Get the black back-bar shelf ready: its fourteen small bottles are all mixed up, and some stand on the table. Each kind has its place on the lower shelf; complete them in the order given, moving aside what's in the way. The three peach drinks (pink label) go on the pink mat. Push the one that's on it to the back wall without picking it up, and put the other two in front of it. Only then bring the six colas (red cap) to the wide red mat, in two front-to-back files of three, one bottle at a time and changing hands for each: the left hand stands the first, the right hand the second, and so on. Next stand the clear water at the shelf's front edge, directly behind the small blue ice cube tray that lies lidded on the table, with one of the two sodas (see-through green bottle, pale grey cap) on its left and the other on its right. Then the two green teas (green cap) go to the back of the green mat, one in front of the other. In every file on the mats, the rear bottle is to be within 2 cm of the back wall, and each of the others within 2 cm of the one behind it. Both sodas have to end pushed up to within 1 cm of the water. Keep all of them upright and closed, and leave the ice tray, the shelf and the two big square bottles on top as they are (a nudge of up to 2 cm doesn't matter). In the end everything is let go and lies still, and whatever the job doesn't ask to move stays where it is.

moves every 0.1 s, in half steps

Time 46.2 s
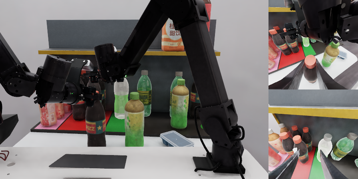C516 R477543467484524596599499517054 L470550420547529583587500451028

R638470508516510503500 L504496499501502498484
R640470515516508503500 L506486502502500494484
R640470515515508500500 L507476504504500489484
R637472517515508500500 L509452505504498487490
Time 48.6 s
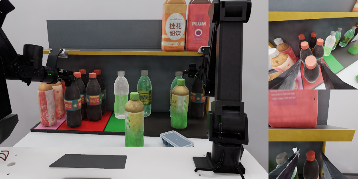C516 R572537481509489599600499491054 L439547464546529584588500452053

L503500497
L503500497
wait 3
R502518515 L501488498500500500500
R503538532 L496474499502496499500
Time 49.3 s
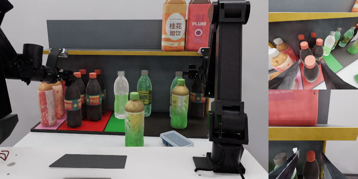C516 R572539483508488599600499491054 L439545464546528584588500452054

R503544537498502499490 L489450503504490499500
R505536533500502500490 L481432507505484497500
R502518520501502498461 L471416514505476497500
R502506507501502498466 L461410519504470495500
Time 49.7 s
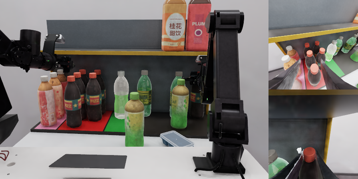C516 R573546488508490599600500492030 L436531465536523590593501462054

R502498501502502499480 L458420523503470497500
R500498500501502498484 L460436521503474497500
R500478500507502498484 L468456517501480498500
R502460499513502498484 L475464513502484499500
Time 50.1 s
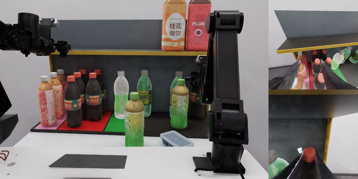C516 R573546488509489599600500491028 L429519469523520595597501477054

R502434499518502497490 L487480509501492498500
R501406498522502496490 L493490504
R499394475523500494490 L498496501
R496396451523498494490 L499494502
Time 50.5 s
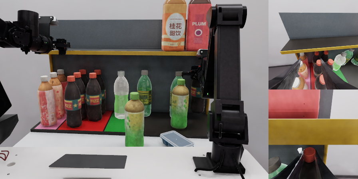C516 R572538486508487599600499491028 L428518470520521596598501479054

R494408417516496495490 L499494502
R490414395514494496490 L499494502
R485410385514494496490 L500496500
R479408383516492495490
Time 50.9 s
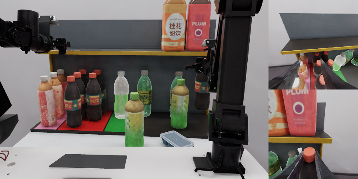C516 R571527466506487599600498494028 L428517470520520596598500479054

R473414391514492496490
R467422402512492495490
R455430415511492499490
R444436424511492499490
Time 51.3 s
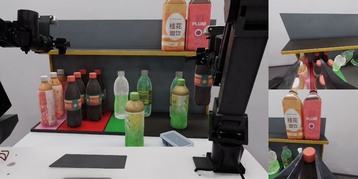C516 R563517447500484599600498500028 L428517470520520596598500479054

R423444439510494503490
R411450448509496505490
R404466471506498506490
R407476488506500508490
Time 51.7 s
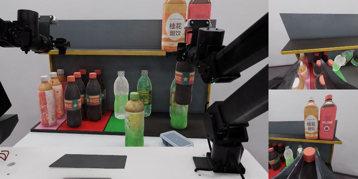C516 R543515440493487599600500508028 L428517470520520596598500479054

R400484505508502509490
R393478513515502511490
R387472520521500515490
R387470522520498517490
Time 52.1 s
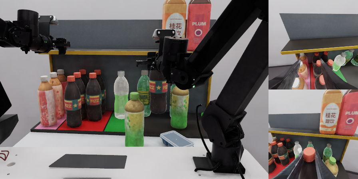C516 R519522444490491599599498510028 L428517470520520596598500479054

R387476522518498518490
R384484523516498517490
R382492525514498515490
R382494525512496514490
